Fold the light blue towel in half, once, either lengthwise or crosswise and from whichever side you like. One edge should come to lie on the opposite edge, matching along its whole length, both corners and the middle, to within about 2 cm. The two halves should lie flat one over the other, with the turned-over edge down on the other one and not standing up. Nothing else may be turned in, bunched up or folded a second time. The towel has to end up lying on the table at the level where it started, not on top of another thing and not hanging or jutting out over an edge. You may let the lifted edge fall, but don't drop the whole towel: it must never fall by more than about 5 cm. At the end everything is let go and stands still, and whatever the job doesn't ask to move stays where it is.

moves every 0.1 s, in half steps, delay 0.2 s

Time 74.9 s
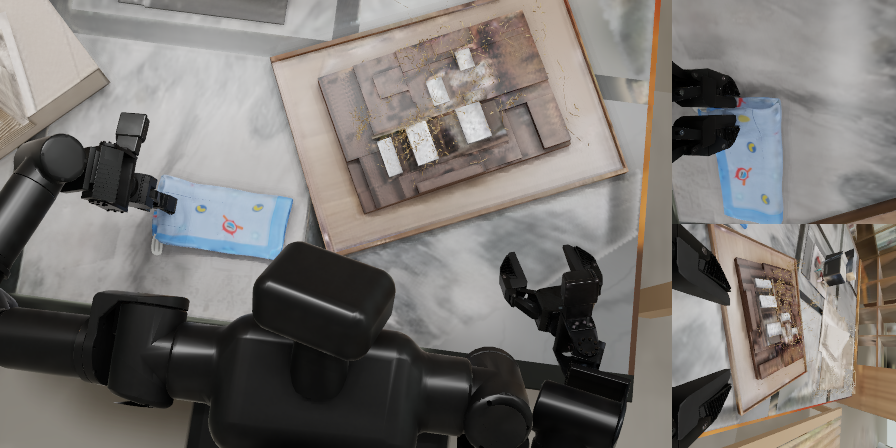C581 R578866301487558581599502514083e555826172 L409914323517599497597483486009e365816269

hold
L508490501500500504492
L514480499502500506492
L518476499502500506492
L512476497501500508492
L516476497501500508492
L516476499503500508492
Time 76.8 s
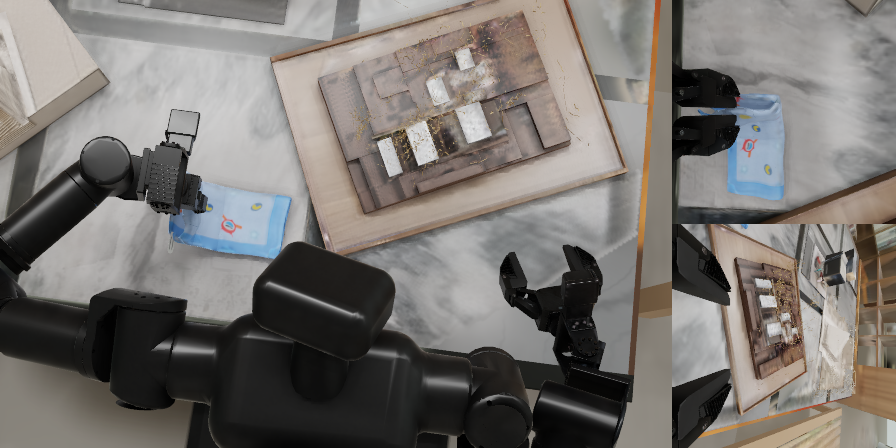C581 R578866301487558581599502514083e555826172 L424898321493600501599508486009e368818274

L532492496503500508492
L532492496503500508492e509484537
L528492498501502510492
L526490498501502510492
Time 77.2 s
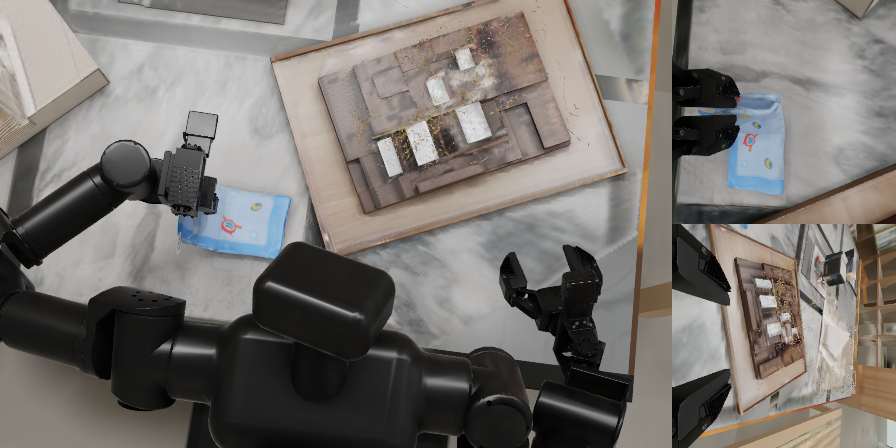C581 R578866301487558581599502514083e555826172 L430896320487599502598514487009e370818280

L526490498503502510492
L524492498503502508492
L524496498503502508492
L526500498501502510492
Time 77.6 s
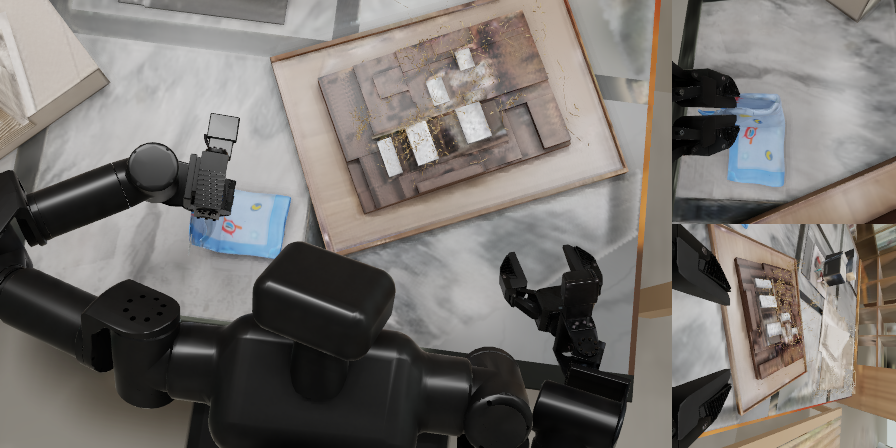C581 R578866301487558581599502514083e555826172 L435895319480598503597520487009e373812289

L528500498501502510492
L526500500503502510492
L526500498503502510492
L526500498503502510492
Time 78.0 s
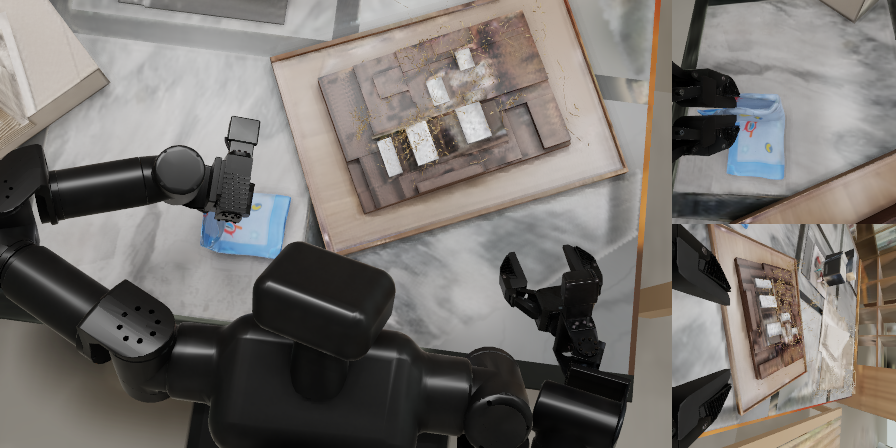C581 R578866301487558581599502514083e555826172 L441895319474597503596526487009e378808299

L526500498501502510492
L524500498501502510492
L522504500503502510492
L522510498503500510492
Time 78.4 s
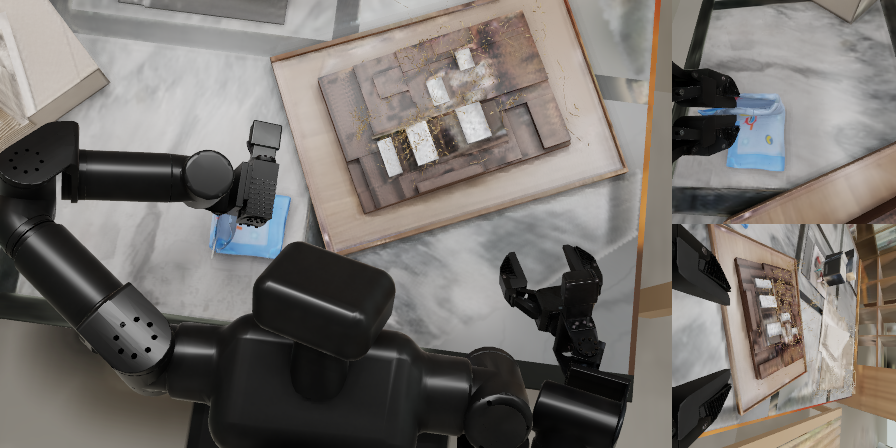C581 R578866301487558581599502514083e555826172 L447895318468595504594532487009e387804309

L522512498501500510492
L522512498501502508492
L524510498503502508492
L524510496503500510492e561486532
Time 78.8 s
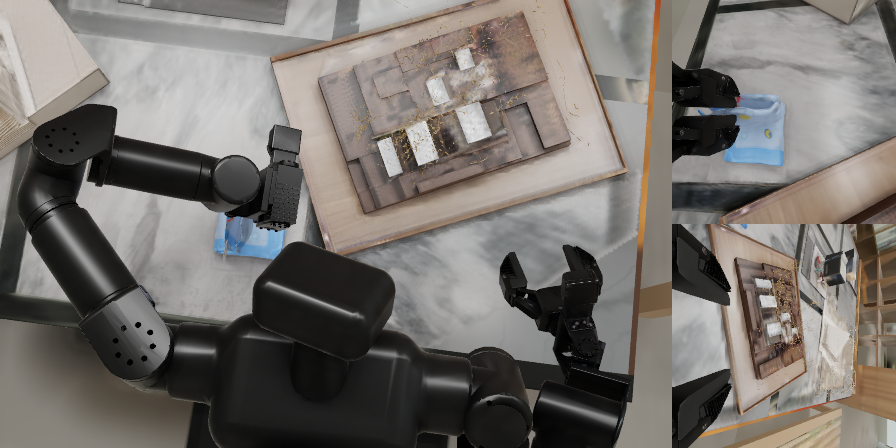C581 R578866301487558581599502514083e555826172 L451898317463593505592537487009e397802316

L524510498501500510492e562486529
L522510502501502508492
L518512501502500506492
L514514497500500506492e549488516
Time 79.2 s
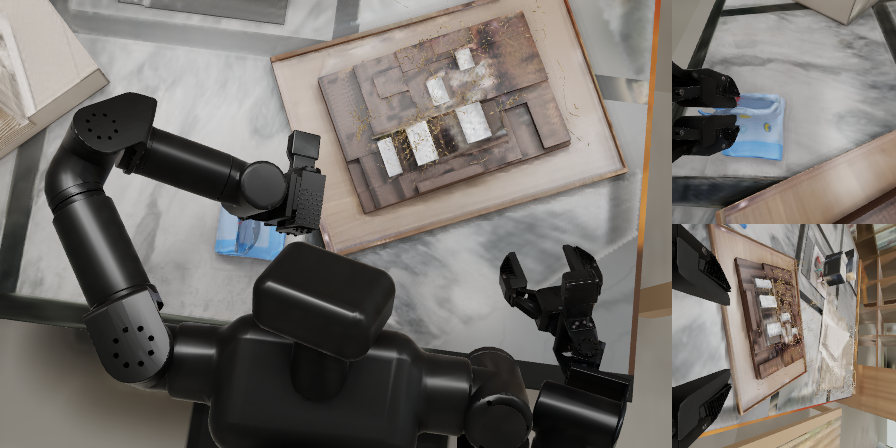C581 R578866301487558581599502514083e555826172 L457900316457590506589543487009e408800322

L514516497500500506492e554480518
L510510505502502506492
L510510501502500506492
L510510499e543484511
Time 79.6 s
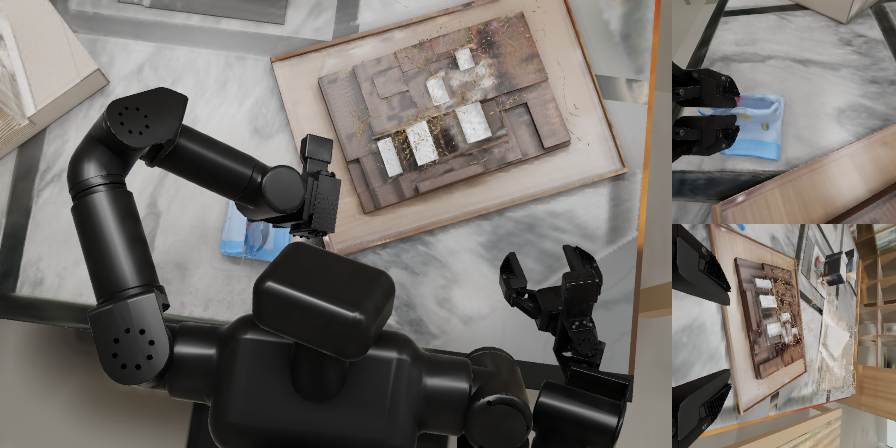C581 R578866301487558581599502514083e555826172 L459902316454589507588546487009e417798324

L510510497500500504492e545478511
L504506506
L506508504500502504492
L508508499
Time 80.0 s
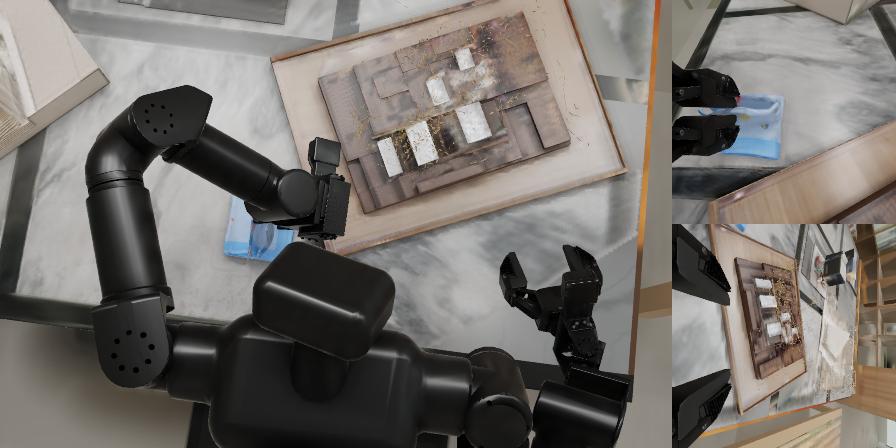C581 R578866301487558581599502514083e555826172 L461904316452587507587549488009e424797326

L508508497
L506506498500500504492e522498502
L506506498e526498502
L508506501
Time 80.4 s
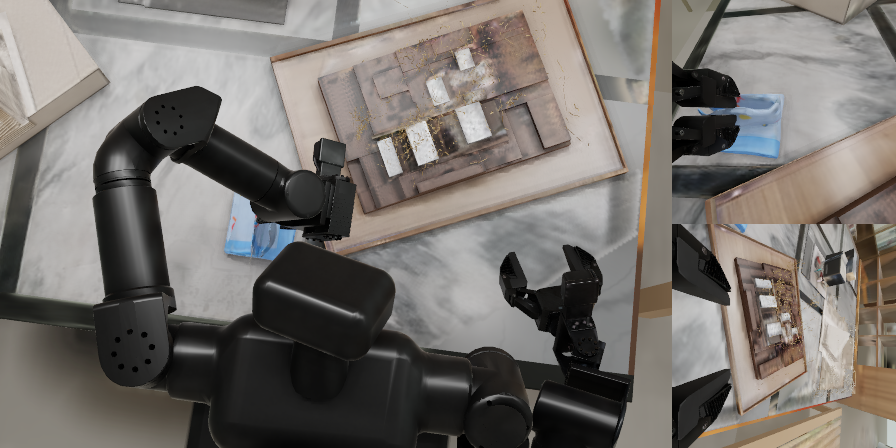C581 R578866301487558581599502514083e555826172 L462906315450586507585550487009e427798326

L506506502502500502492
L508508499
L508508499500500504492
L506508500
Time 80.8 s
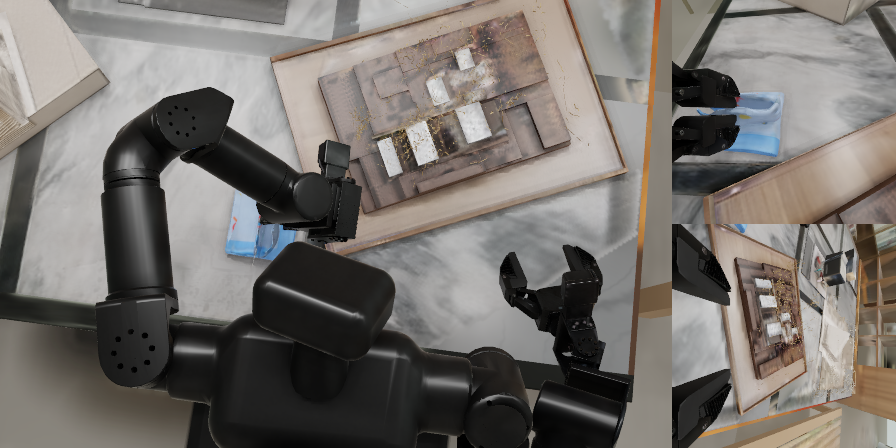C581 R578866301487558581599502514083e555826172 L464907315449586508585551488009e431798326

L506506498
hold
hold
hold
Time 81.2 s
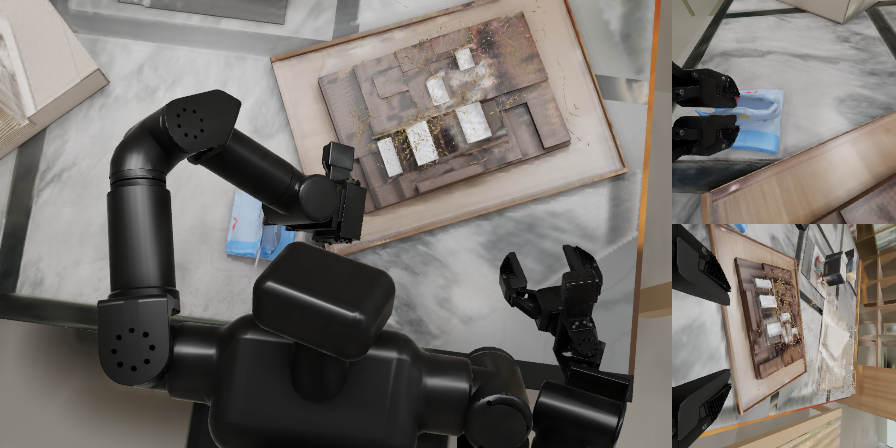C581 R578866301487558581599502514083e555826172 L465908315448585508584553488009e433799326

hold
L500500500500500502522
L500500500500500502522
L500500500500500500518
L500500500500500500508
hold
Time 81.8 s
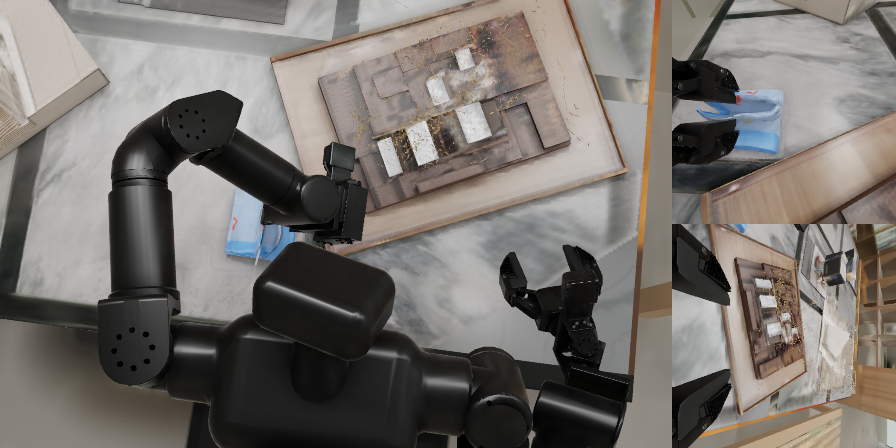C581 R578866301487558581599502514083e555826172 L465908315447585508584553488027e433800326

hold
hold
hold
L504488500500500494527
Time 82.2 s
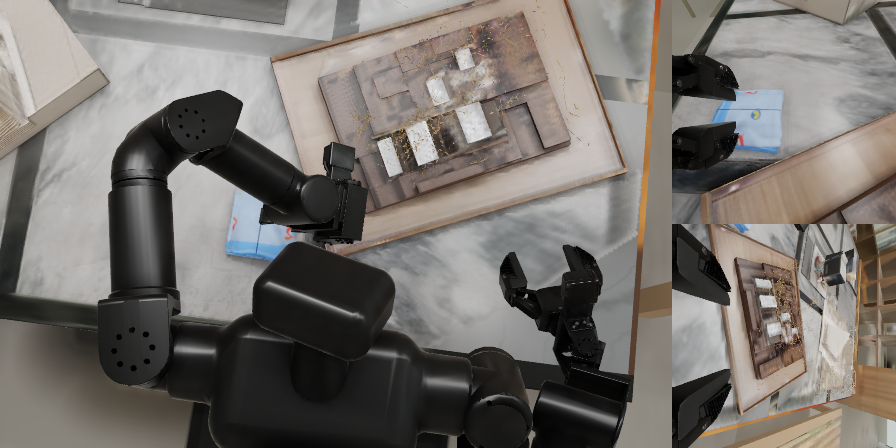C581 R578866301487558581599502514083e555826172 L465908315447585508584553488029e432799326

L508476499497500490527
L510470503499500488520
L510472501499500486508
L508476501499500488500
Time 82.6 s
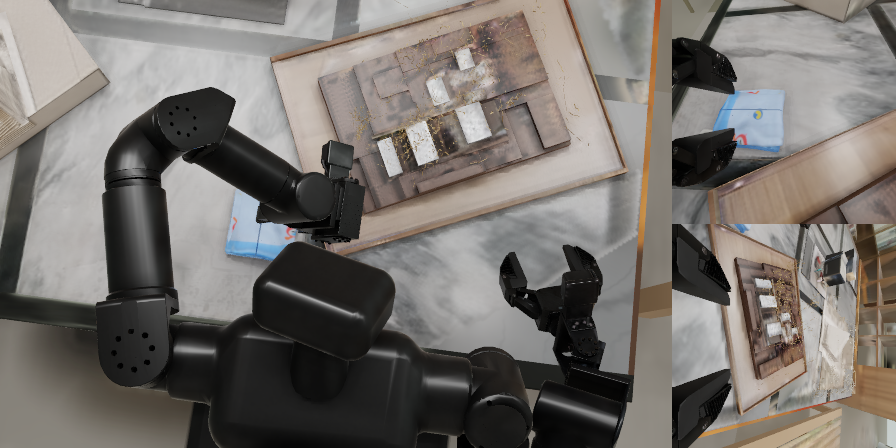C581 R578866301487558581599502514083e555826172 L466904315452587507587548487054e429797326

L506476502499500490527
L508474501499500488527
L510470501499500486521
L510470501499500486509
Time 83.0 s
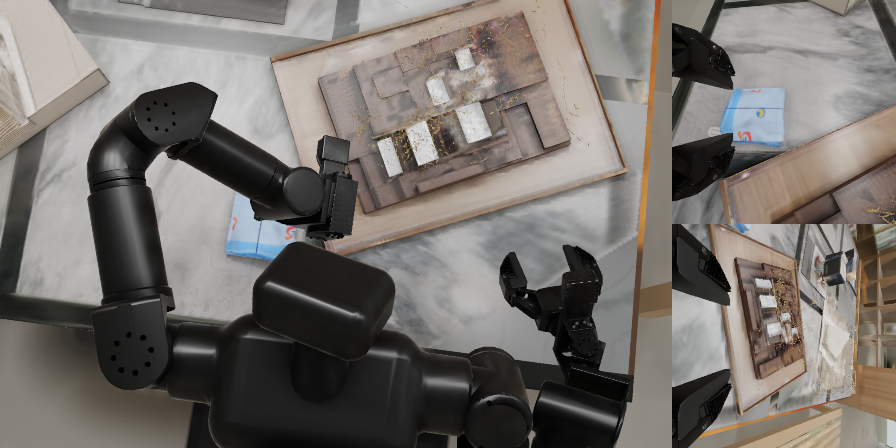C581 R578866301487558581599502514083e555826172 L468899315460591506590541487073e423793326

L508476499497500490500
L504486500
L502496502
hold
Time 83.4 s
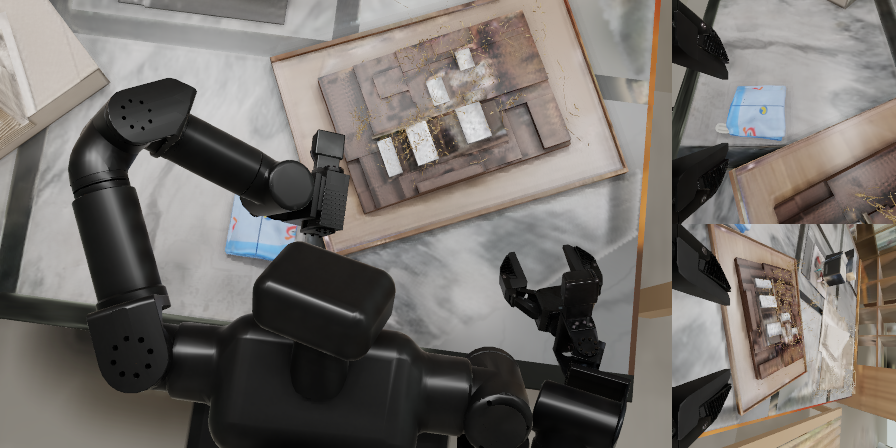C581 R578866301487558581599502514083e555826172 L469895315466594505593535487083e419790326

hold
hold
hold
hold
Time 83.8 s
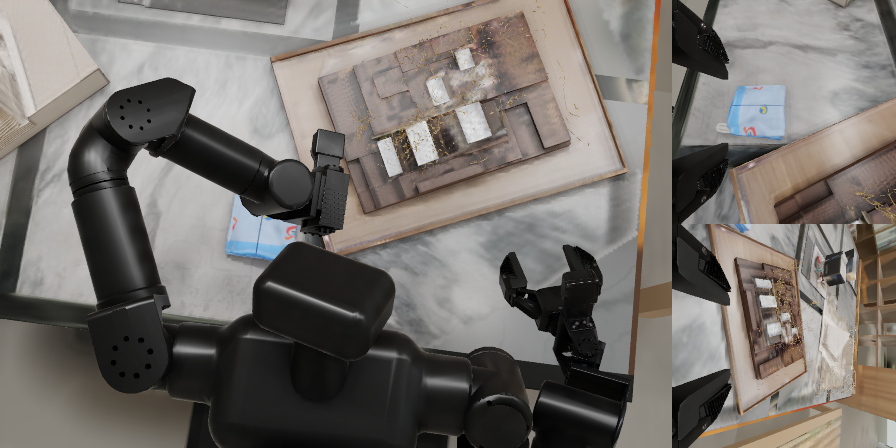C581 R578866301487558581599502514083e555826172 L469895315466594505593534487083e419790325

hold
hold
hold
hold
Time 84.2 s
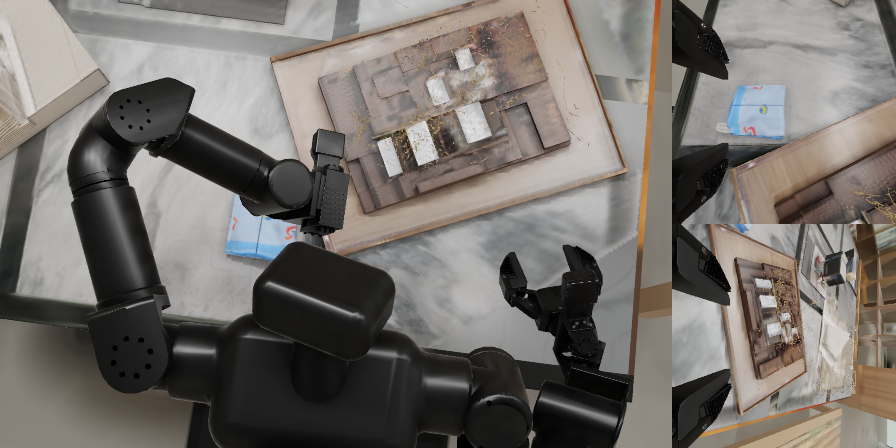C581 R578866301487558581599502514083e555826172 L469895315466594505593534487083e418790325

hold
hold
hold
hold
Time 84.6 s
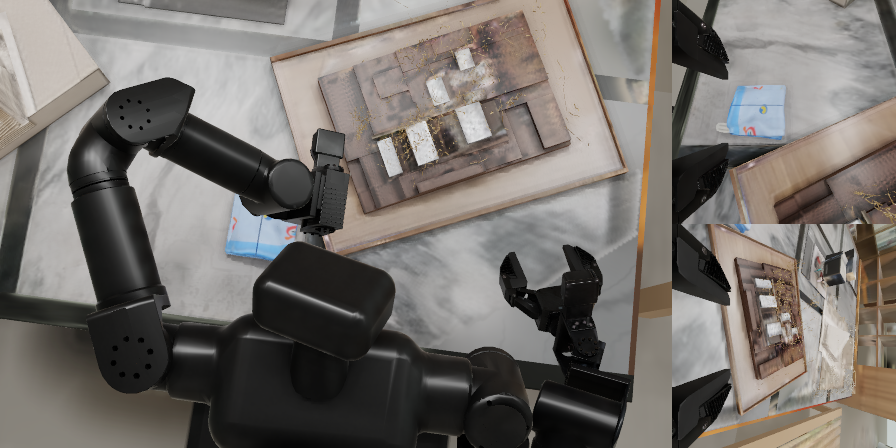C581 R578866301487558581599502514083e555826172 L469895315466594505593534487083e418790325

done
